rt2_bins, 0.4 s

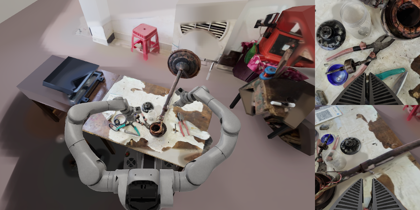R 637 -207 200, 33 33 -88, 71 -71 0, 20. L 542 122 90, 17 -16 -97, -96 -25 -13, 6. Camera -118 -42 1335, 55 -2 -84, 0 -100 2

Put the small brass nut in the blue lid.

0 128 128 128 128 128 128 208 158 147 123 119 121 146 250
